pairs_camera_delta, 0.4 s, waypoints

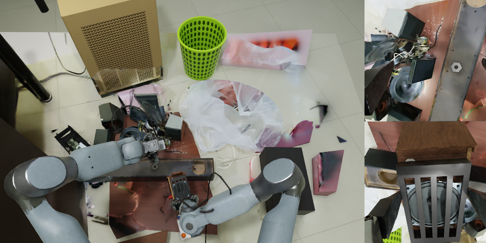R 4 356 1226, -12 0 99, -96 25 -12, 78. L -117 124 1239, 26 5 96, 26 96 -12, 96. Camera 1528, -2 -48 -88

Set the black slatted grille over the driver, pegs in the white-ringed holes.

R: position x=-1 y=+0 z=+10 rotation rx=+0.1 ry=+0.0 rz=+0.1 grip=-16 | L: position x=+0 y=+0 z=+0 rotation rx=+0.0 ry=+0.0 rz=+0.0 grip=+1
